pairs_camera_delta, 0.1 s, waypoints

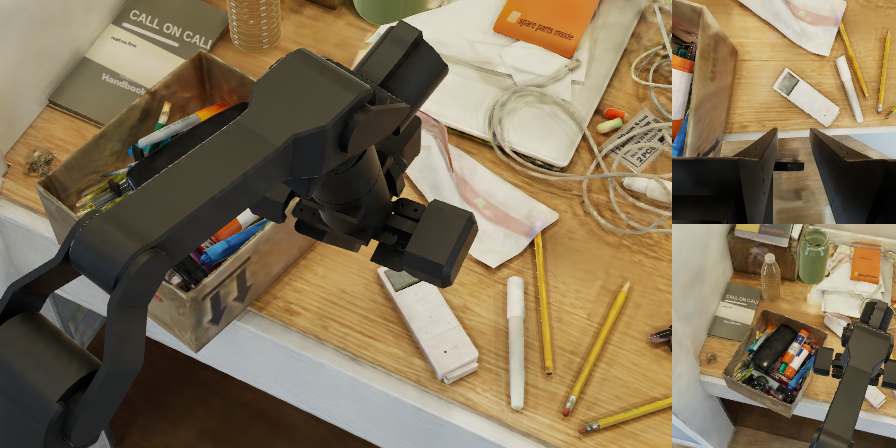R 32 22 947, 19 42 88, 87 34 -35, 29. Camera 932, 0 -56 -83

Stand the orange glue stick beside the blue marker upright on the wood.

position x=-112 y=-38 z=+10 rotation rx=+5.9 ry=+4.6 rz=+11.6 grip=-1
